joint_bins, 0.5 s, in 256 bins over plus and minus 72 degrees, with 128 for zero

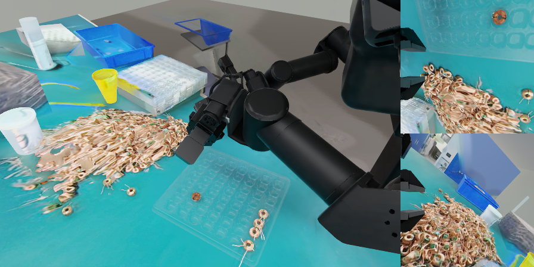R joints -2 -23 40 -99 -64 8 4, 409 44 129, 64 74 -19, 41 -54 -73, 28. L joints 19 33 -9 -134 132 -21 66, 344 189 137, 42 -38 -83, 89 1 45, 38. Camera 110 691 590, 33 -71 -63, -91 -42 0

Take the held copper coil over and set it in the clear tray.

106 119 152 131 181 154 110 74 128 128 128 128 128 128 128 92
